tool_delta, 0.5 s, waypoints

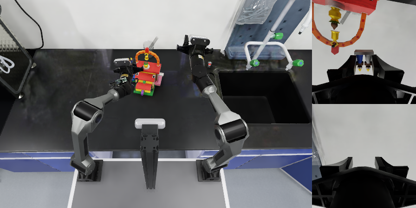R 182 618 704, 0 5 100, -99 -11 1, 49. L -127 804 738, 8 14 99, -98 18 6, 31. Camera 1038, 2 87 50, 100 -2 0

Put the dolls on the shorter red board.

R500500500500500500501 L560457497508500516469
